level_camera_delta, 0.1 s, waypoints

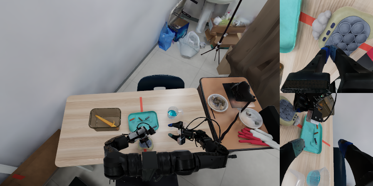R 196 1043 357, -92 26 29, -7 -84 54, 67. L 19 1188 330, 0 100 2, 48 1 -88, 0. Camera 1244, 0 85 53, 100 0 0

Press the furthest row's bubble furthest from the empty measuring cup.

R500501500499501500501 L501488499498501499500
